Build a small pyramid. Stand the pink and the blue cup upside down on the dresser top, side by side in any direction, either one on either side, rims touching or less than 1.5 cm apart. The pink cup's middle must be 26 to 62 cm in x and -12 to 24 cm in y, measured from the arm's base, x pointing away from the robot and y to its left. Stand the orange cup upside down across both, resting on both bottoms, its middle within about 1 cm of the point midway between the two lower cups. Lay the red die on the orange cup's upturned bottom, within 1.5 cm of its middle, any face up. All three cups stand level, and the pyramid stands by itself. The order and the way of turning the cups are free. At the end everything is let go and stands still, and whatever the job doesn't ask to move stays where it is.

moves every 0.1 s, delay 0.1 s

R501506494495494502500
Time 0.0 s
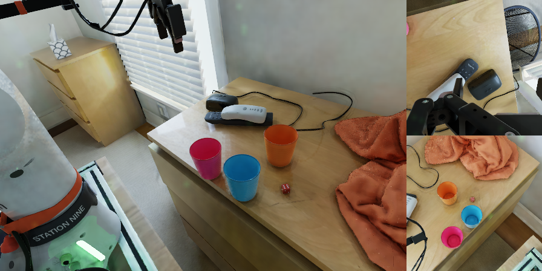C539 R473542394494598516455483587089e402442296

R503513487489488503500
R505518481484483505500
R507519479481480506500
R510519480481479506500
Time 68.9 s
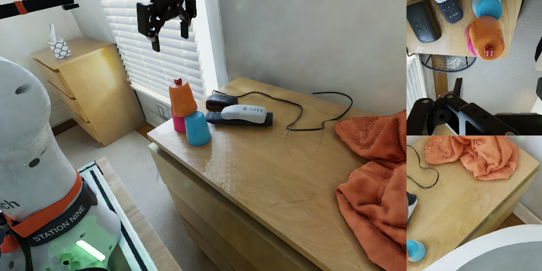C539 R473541392482597517431499428088e416442289

hold
hold
hold
hold
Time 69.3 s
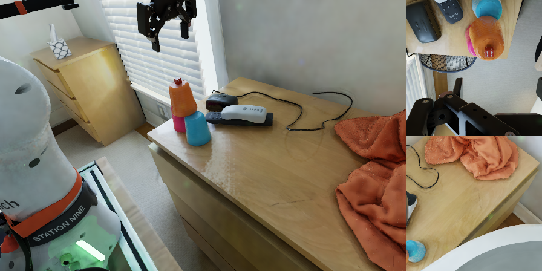C539 R473541392482597517431499428088e416442289

done
